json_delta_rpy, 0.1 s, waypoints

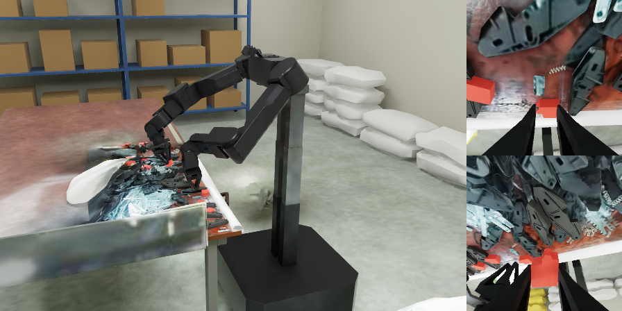R 576 -67 132, -31 15 -94, -42 -91 0, 29. L 483 74 53, -17 -6 -98, -3 -100 6, 23. Base. Camera 861 1682 796, -31 -89 -34, -95 32 0

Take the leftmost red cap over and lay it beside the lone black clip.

{"right": {"position": {"x": -0.2, "y": 0.1, "z": -0.5}, "grip": 0.24}, "left": {"position": {"x": 0.2, "y": 4.5, "z": -0.1}}, "base": {"forward": 0.0, "left": 0.0, "turn_left": -0.1}}
